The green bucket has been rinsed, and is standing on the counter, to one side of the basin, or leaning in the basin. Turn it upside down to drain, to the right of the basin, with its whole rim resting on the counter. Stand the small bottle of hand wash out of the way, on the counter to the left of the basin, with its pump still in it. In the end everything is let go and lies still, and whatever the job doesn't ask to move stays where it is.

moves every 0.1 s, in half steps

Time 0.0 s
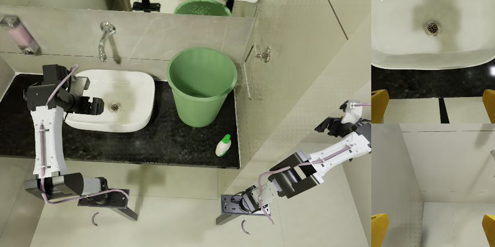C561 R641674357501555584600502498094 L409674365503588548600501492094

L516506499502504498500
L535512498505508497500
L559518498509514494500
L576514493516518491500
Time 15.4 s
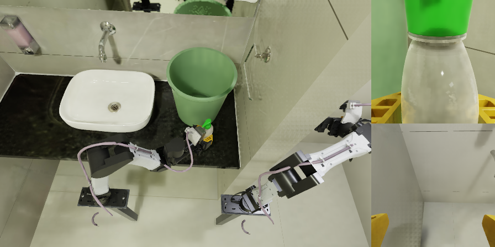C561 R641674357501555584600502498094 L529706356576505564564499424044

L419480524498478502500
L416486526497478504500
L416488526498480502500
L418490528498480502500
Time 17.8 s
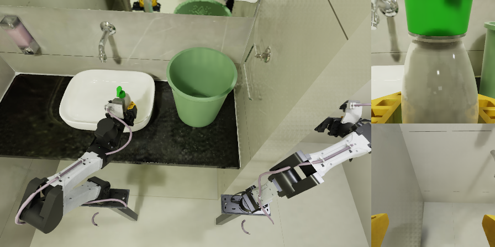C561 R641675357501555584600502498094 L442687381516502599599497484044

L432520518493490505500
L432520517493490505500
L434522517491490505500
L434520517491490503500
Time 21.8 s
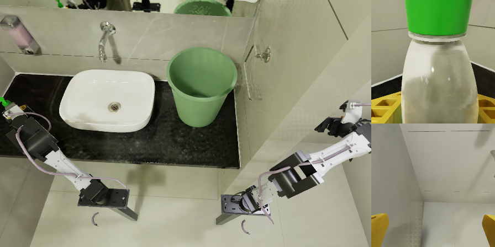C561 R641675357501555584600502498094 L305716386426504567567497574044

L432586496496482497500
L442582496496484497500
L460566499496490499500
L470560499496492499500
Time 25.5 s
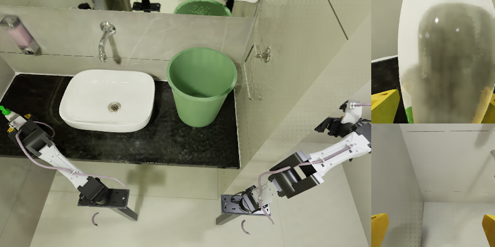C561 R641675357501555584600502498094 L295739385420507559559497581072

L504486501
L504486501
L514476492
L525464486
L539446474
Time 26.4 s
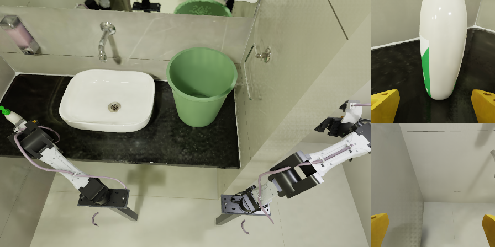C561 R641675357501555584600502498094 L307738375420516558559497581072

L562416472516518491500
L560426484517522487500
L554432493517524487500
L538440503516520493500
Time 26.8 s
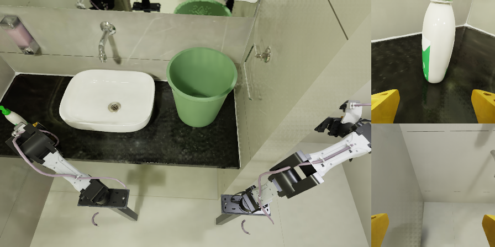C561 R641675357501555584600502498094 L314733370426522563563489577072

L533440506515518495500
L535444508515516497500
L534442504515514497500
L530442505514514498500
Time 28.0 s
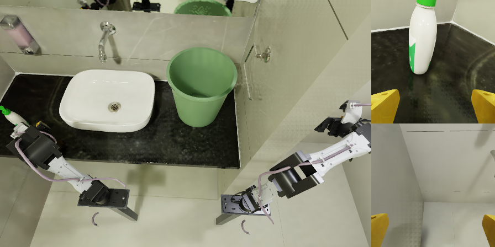C561 R641675357501555584600502498094 L322729369434527570567479571072

L511456506509506506500
L509456506509506506500
L511456506509506506500
L509456506509506506500
L511456506509506506500
L511456506509506506500
L509456506509506506500
L509456506509506506500
L511456506509506506500
L511456506509506506500
L509456506509506506500
L511456506509506506500
L511456506509506506500
L509456506509506506500
L509456506509506506500
L511456506509506506500
L509456506509506506500
L509456506509506506500
L511456506509506506500
L509456506509506506500
L509456506509506506500
L521444498512510500500
L530432489513514496500
L556404483518522489500
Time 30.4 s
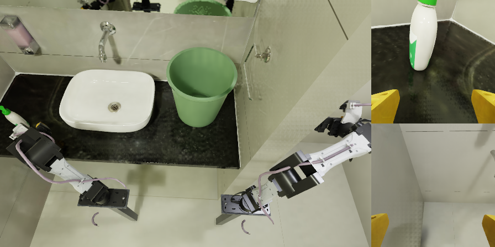C561 R641675357501555584600502498094 L324728366436530571567476570072

L578386485521530483500
L602376496524534480500
L616376508526536478500
L615394518526534480495
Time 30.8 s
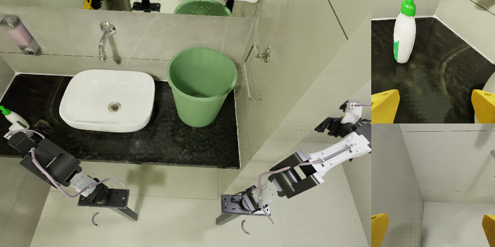C561 R641675357501555584600502498094 L336714363449533579570462561071

L610410523524530482495
L603428524519528483500
L607436525517528483500
L607438525517526483500
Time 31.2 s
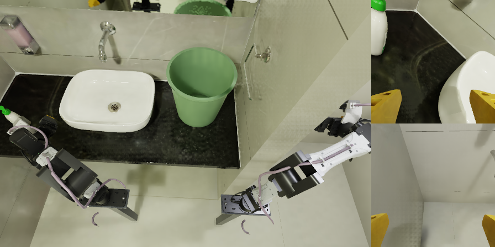C561 R641675357501555584600502498094 L347706365459534585570453553068

L606440523515526482500
L606444523516524480500
L606444523516524480500
L606444523515524482500
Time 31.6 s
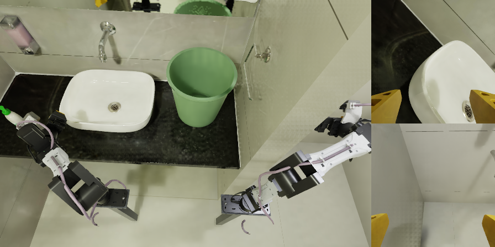C561 R641675357501555584600502498094 L363701368472535589569442544068

L604446518516524480500
L604446518516522480500
L604446518516522480500
L605450516516522480500
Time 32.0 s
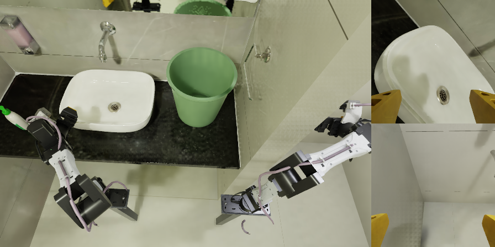C561 R641675357501555584600502498094 L379697371486535593566434535068

L599454513514520478500
L598458511512518478500
L598462509510518477495
L596460507510516477495
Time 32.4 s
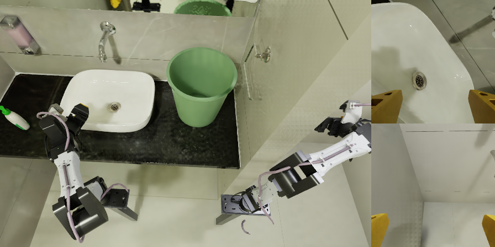C561 R641675357501555584600502498094 L394694374500533594562426526065

L595462504510516475500
L593462502510516475500
L593464500509516473500
L591466500508516475500
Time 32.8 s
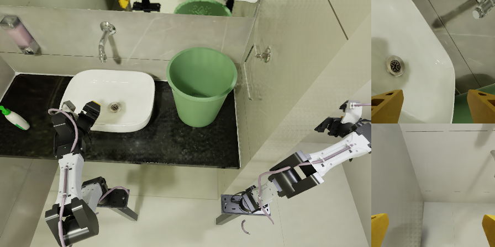C561 R641675357501555584600502498094 L409692376514531594555419519064

L592466498507516473500
L592464498507516473500
L590460496509516473500
L590456496511514473500
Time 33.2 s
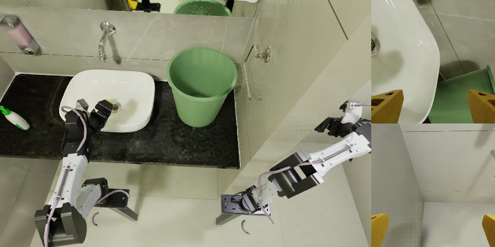C561 R641675357501555584600502498094 L424690377527529592547413514064

L590456494509514473500
L587460493507514473500
L585462493507514471500
L587460493505514470500
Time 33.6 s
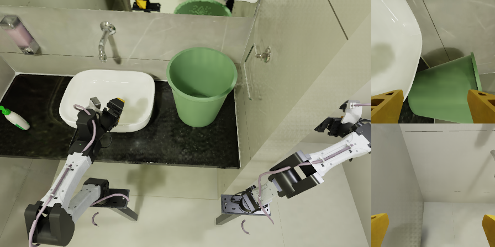C561 R641675357501555584600502498094 L437687377537525590539409509064

L587464491503516470500
L585464489503514472495
L585456489505514470495
L586454487505514470500
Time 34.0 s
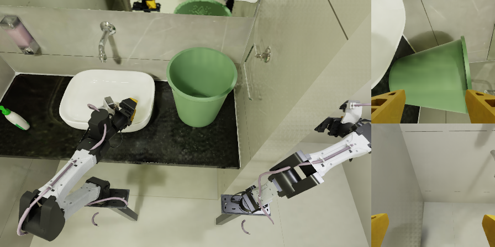C561 R641675357501555584600502498094 L453686376549520585528404506059

L586452487503514470500
L586450487503516470500
L584442486506516468500
L586438487506514468500
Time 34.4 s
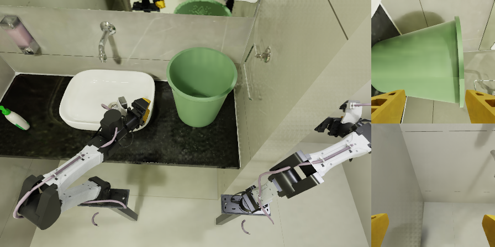C561 R641675357501555584600502498094 L467684375558515580518402505059

L586440487505514470500
L577442489505514472500
L552448491504510476500
L543450497503506480500
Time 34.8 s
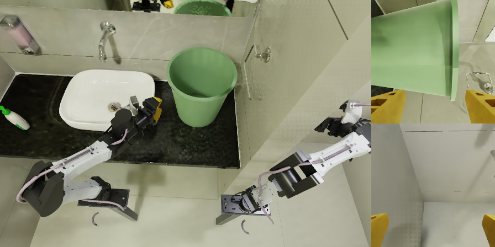C561 R641675357501555584600502498094 L478683375564510576510401505059

L538450503505506483500
L538450505507506485500
L534452502506506487500
L531452499508506487500
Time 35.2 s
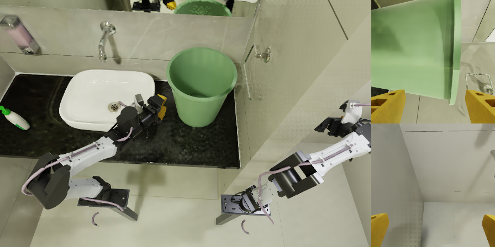C561 R641675357501555584600502498094 L482683378564510576508401506059

L529450497509506485500
L527450497508506487500
L527452497508506487500
L525450496508506487500
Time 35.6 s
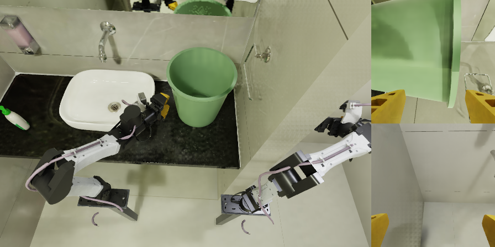C561 R641675357501555584600502498094 L485682380565509576507400506059

L521452494508506487500
L518452491508504489500
L514452488508504489500
L513452486508504489500
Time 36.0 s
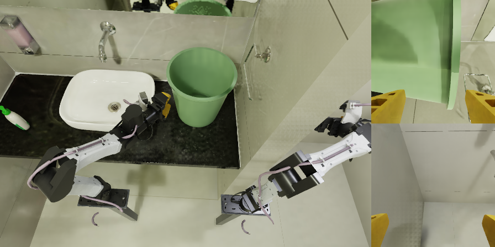C561 R641675357501555584600502498094 L487682380565508576506400505059

L510454488506504489500
L512454488506506489500
L512454488508506489500
L513456486508506489500
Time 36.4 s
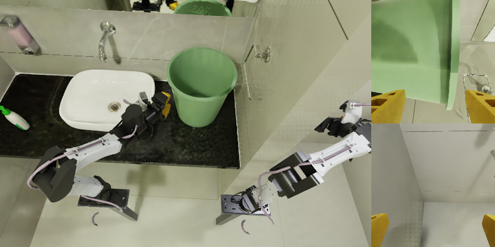C561 R641675357501555584600502498094 L487682380565508576506400505059

L511456486508506491500
L511456486508506491500
L511456486508506491500
L511456486508506491500
L511456486508506491500
L511456486508506491500
L510460488506506491500
L506468489505504493500
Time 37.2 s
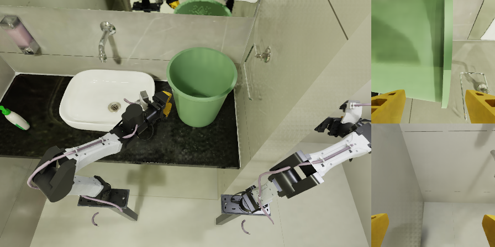C561 R641675357501555584600502498094 L488679380566506575504400504059

L501474492503502492500
L499478492503502494500
L499478492503502494500
L499478492505502495500
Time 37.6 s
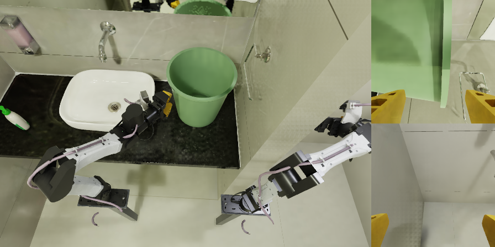C561 R641675357501555584600502498094 L488679380566506575504400504059

L499478494505502495500
L499480492505502495500
L499480492505502495500
L499480492
L499482492
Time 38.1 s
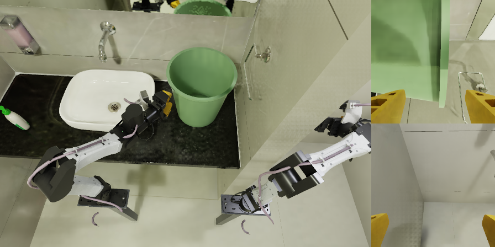C561 R641675357501555584600502498094 L488679380566505575503400504059

L499482492
L510478500503502496495
L521472506503502496495
L530468511503502496495
L533486518
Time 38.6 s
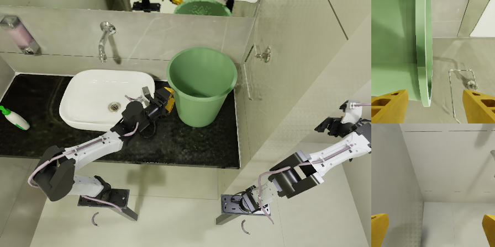C561 R641675357501555584600502498094 L491672380568500574500400500053

L531510522495498503493
L526518527495498505494
L520518526495498503493
L518516524495498503495
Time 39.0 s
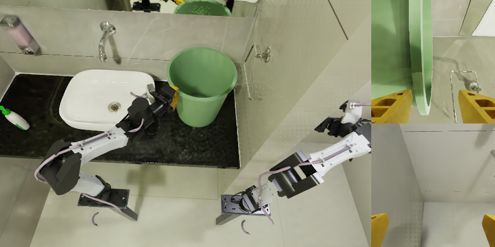C561 R641675357501555584600502498094 L495672383568501574500400501044

L515514521495498503490
L513512519498498502492
L511512516498498502489
L510506514498498502492
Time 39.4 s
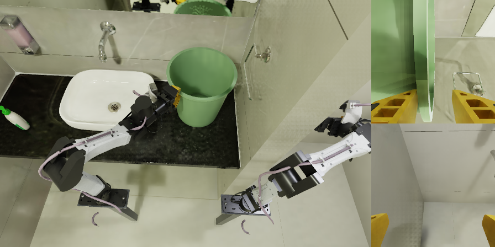C561 R641675357501555584600502498094 L497673385568502574501400502033

L508504514498498500488
L508502512500498500492
L506500509500498500475
L505496509500498500478
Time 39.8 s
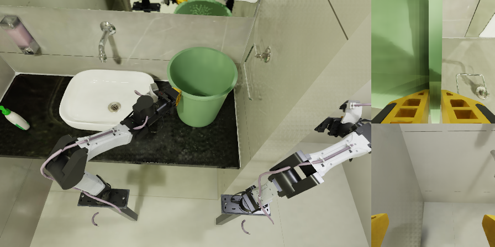C561 R641675357501555584600502498094 L498675386567504574502400503010

L503490507502498498492
L503490507502498498491
L501490506502498498491
L501482504
L499474504503498496491
L496452499507498493491
L493432495510498490491
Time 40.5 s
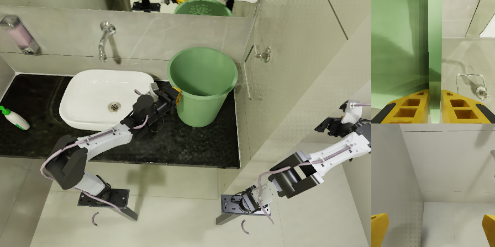C561 R641675357501555584600502498094 L498674386567505574503400504010

L486404487513498486491
L479376480517498483491
L474354473522498479491
L471338470527498476491
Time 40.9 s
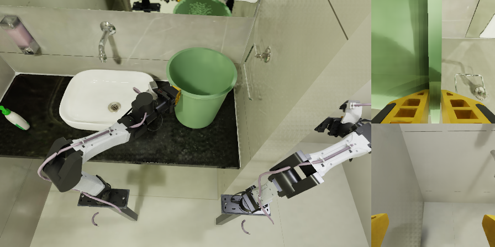C561 R641675357501555584600502498094 L497672386567507574505400506010

L474346475527498474491
L476352477529498475491
L477362480527498474491
L479372480527498476491
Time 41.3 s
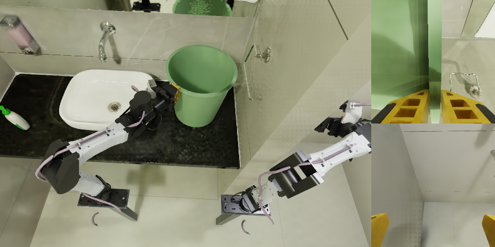C561 R641675357501555584600502498094 L497668385567506574503400505010

L479378480524498478491
L479378480524498478491
L479378480524498478491
L479376480525498476491
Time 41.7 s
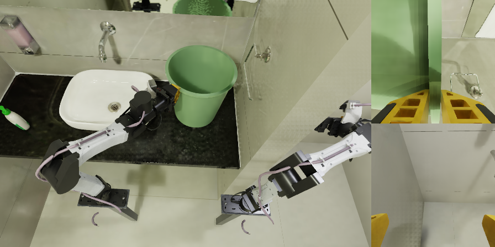C561 R641675357501555584600502498094 L497668385567506574504400505010

L481376480527498476491
L481376480527498476491
L464378473530496477491
L447378466534492478491
L429380453541488475491
L416390445547484478491
L417400439550480480491
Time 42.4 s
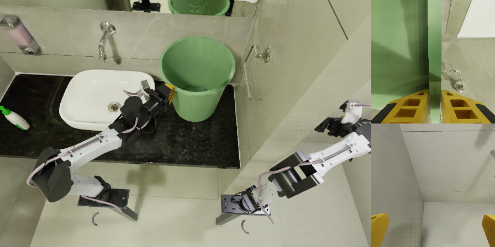C561 R641675357501555584600502498094 L490661379565492576496400492010

L424408434554478483491
L440404426559478486491
L449398420561480488491
L458396417564478495491
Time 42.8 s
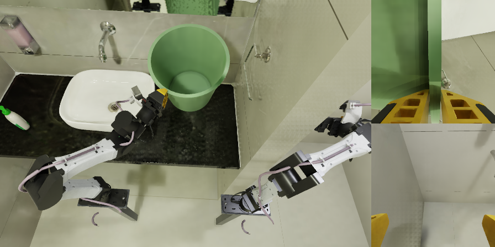C561 R641675357501555584600502498094 L485655371558472576494405470010

L460396418563476497491
L461402424564472503491
L457410432562468507491
L454418439561466511491
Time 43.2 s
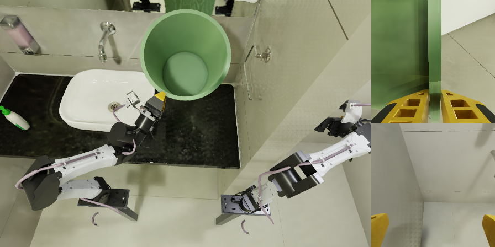C561 R641675357501555584600502498094 L484646362552455572501416446010

L453424441560464515491
L453426445560466517491
L455426443560466519491
L457428444562468519491
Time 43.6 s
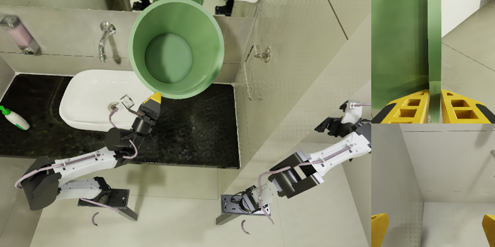C561 R641675357501555584600502498094 L480641358546445570519429432010

L461430444562468519491
L465434445561468521491
L469438446563468525491
L473444446562470529491
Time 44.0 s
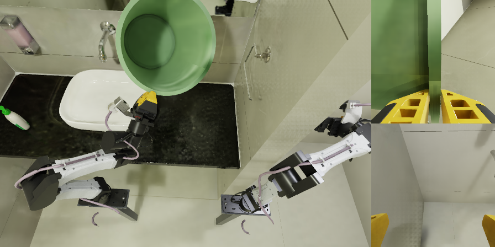C561 R641675357501555584600502498094 L476636355540435565536446424010

L479448446564472531491
L479450446565470532491
L481452446565470532491
L487462449565470536491
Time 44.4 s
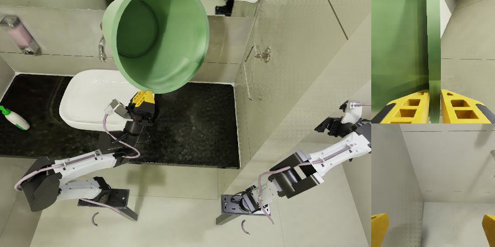C561 R641675357501555584600502498094 L474632353539429558550463422010

L490468452564470538491
L496478455562470541491
L499484457561470543491
L503496460559470547491
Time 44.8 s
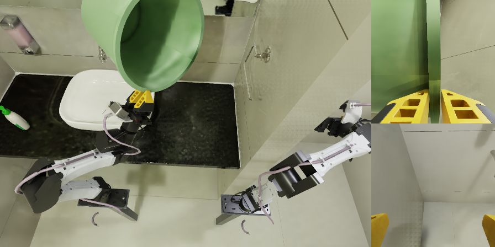C561 R641675357501555584600502498094 L472631352543426551566487426010

L505504462557470547491
L508516469554470548491
L509522473553470548491
L511534482548470549491
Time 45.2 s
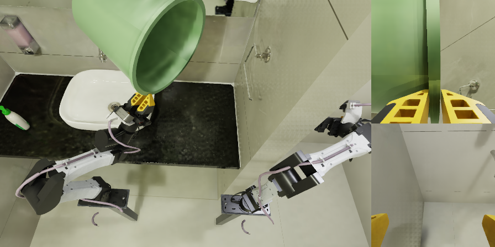C561 R641675357501555584600502498094 L474637353553429547575515436010

L514546490546470549491
L516558501540470550491
L517568507536470551491
L514570511534472549491
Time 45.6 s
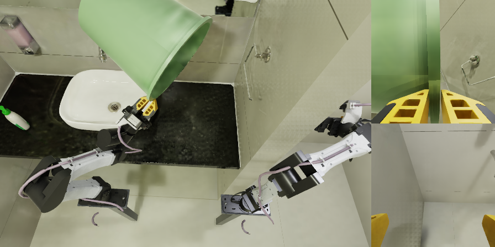C561 R641675357501555584600502498094 L476648356563439547576538448010

L512570514532472548491
L509570516531474546491
L507566516529474544491
L507564517529474542491
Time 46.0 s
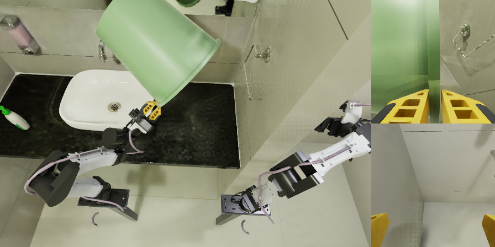C561 R641675357501555584600502498094 L479662361571452551570557456010

L507562519529474542491
L508562524527476541491
L508560524528476539491
L508558524530476540491
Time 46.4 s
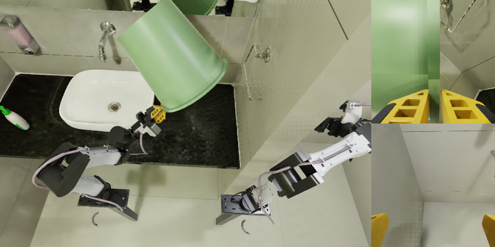C561 R641675357501555584600502498094 L482675365575465556560570462010

L510556524530476540491
L512550522530478540491
L514548523530478540491
L518546524530478538491
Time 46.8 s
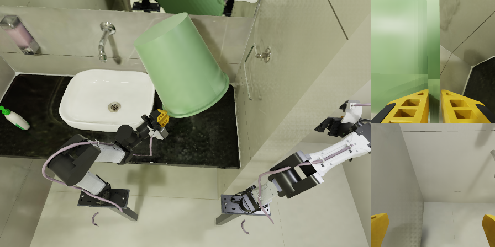C561 R641675357501555584600502498094 L486692370578483561543585469010

L522542522532480538491
L522538522534482538491
L524530523534484536491
L522524524537484535491
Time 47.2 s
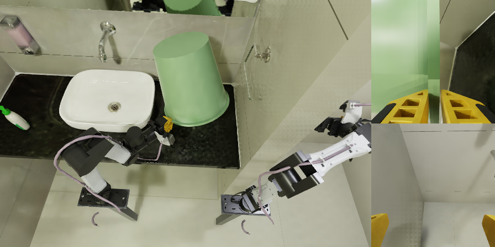C561 R641675357501555584600502498094 L490709371577501564522594473010

L522512524537486531491
L516488523535488520491
L510480522534490516491
L508474522532490514491
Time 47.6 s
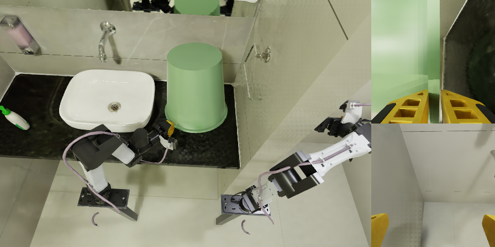C561 R641675357501555584600502498094 L491719372574510566505598479010

L509474520529490511491
L511474518527492509491
L511470518526494504491
L509466518524496502491
